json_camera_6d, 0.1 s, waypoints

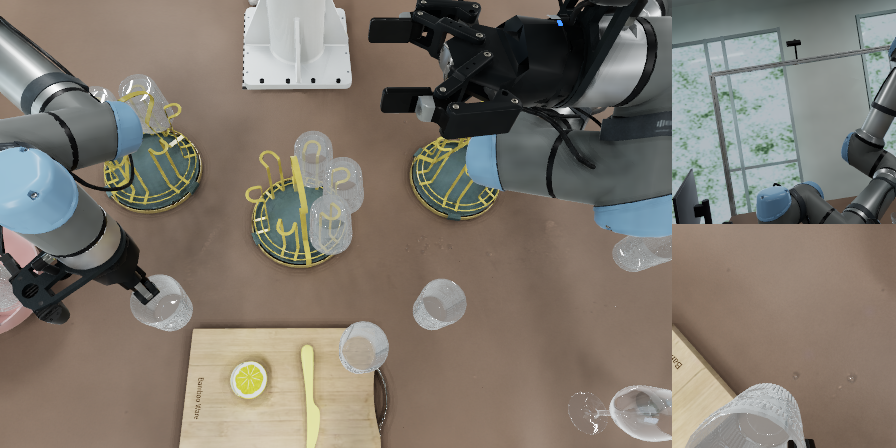R -305 99 687, -2 44 90, -75 -60 29, 8. L 32 -136 363, -100 3 -8, -7 -84 53, 88. Camera 815, 7 -41 -91
{"right": {"position": [-0.305, 0.099, 0.687], "rotation": [-0.666, 0.663, -0.341, -0.746, -0.602, 0.285], "gripper": 0.008}, "left": {"position": [0.032, -0.136, 0.363], "rotation": [0.054, -0.537, -0.842, -0.070, -0.843, 0.534], "gripper": 0.088}}

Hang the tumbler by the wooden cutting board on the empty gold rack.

{"right": {"position": [-0.300, 0.102, 0.683], "rotation": [-0.663, 0.665, -0.342, -0.748, -0.602, 0.280], "gripper": 0.000}, "left": {"position": [0.032, -0.136, 0.363], "rotation": [0.053, -0.527, -0.848, -0.074, -0.849, 0.523], "gripper": 0.087}}
